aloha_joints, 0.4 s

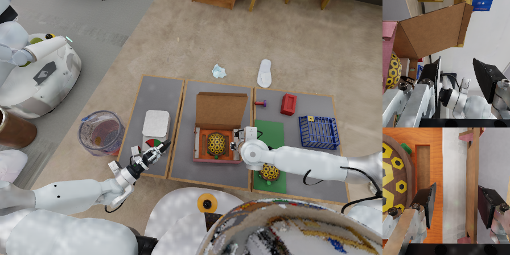R joints 18 46 -83 116 127 -5 62, 410 -120 283, 37 4 -93, 9 -100 0, 41. L joints -23 -4 124 -116 -145 -12 62, 326 203 452, 76 -65 0, 0 1 100, 37. Camera 129 67 1183, 36 6 -93, 14 -99 -1
[-0.399, -0.065, 2.170, -2.023, -2.532, -0.218, 1.087, 0.38, 0.306, 0.802, -1.442, 2.018, 2.219, -0.087, 1.077, 0.43]

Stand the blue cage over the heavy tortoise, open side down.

[-0.399, -0.065, 2.170, -2.023, -2.532, -0.218, 1.087, 0.37, 0.325, 0.789, -1.430, 2.040, 2.237, -0.101, 1.093, 0.44]
